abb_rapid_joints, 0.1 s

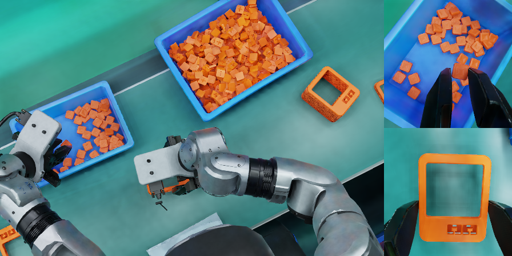R joints -47 -15 47 0 -22 63 61, 239 -3 50, 5 36 -93, 98 -19 -2, 63. L joints -65 21 -139 119 -112 6 -80, 355 156 80, 24 -53 -81, -84 -53 10, 16. Camera 115 14 1029, 18 -8 -98, -41 -91 0
T_ROB_R: MoveAbsJ [-47.1,-14.7,47.0,0.1,-21.5,62.7,61.5], vmax, fine, tool0;
T_ROB_R: g_MoveTo 63.3;
T_ROB_L: MoveAbsJ [-65.3,20.6,-139.1,119.0,-111.8,6.1,-80.1], vmax, fine, tool0;
T_ROB_L: g_MoveTo 16.4;

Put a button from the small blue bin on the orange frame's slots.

T_ROB_R: MoveAbsJ [-45.6,-12.6,46.9,5.9,-20.9,57.0,58.3], vmax, fine, tool0;
T_ROB_R: g_MoveTo 52.5;
T_ROB_L: MoveAbsJ [-64.0,21.8,-139.4,119.4,-112.4,1.7,-84.4], vmax, fine, tool0;
T_ROB_L: g_MoveTo 2.0;
